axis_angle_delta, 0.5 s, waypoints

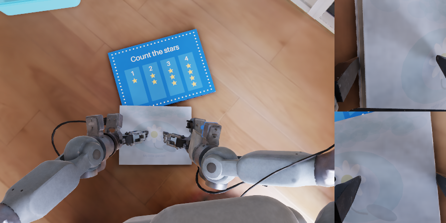R 305 -5 22, 42 30 -86, -13 -91 -39, 94. L 323 129 23, 26 -41 -87, -11 -91 39, 93. Camera 122 48 1438, 18 -2 -98, -11 -99 0

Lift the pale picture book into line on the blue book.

right position: -0.1 0.7 2.6; rotation: 0.90 -0.03 0.42 1.0; gripper: 9.2
left position: -0.3 -1.0 2.7; rotation: -0.93 0.06 -0.37 1.4; gripper: 9.1
